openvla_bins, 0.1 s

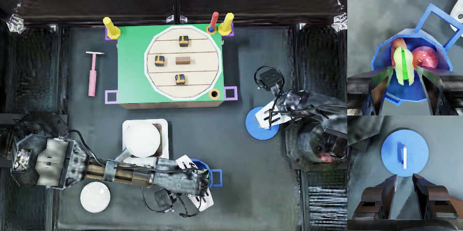R 299 -2 747, 0 10 99, -90 43 -4, 24. L 69 204 762, 8 22 97, -49 -84 23, 37. Camera 851, -1 -11 -99

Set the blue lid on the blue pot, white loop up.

128 129 137 128 128 128 105 124 126 117 128 127 126 152
